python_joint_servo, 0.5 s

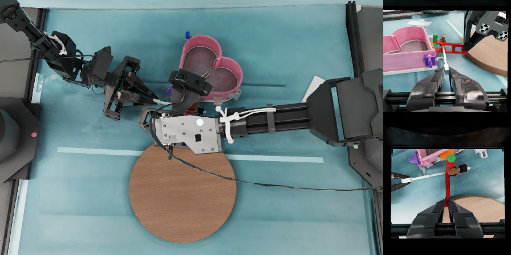R joints 4 43 -25 -17 80 118, 32 41 47, 30 -10 -95, -35 -94 -1, 5. L joints 43 30 53 60 -78 -4, 103 102 39, -28 -95 -16, -96 28 -2, 7. Camera -184 37 815, 27 -3 -96, 2 -100 4
right.servo_j([0.070, 0.753, -0.434, -0.300, 1.389, 2.053])
right.gripper.move(0.005)
left.servo_j([0.753, 0.523, 0.933, 1.049, -1.362, -0.070])
left.gripper.move(0.007)

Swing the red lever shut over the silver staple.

right.gripper.move(0.000)
left.servo_j([0.778, 0.530, 0.893, 1.122, -1.354, -0.112])
left.gripper.move(0.000)
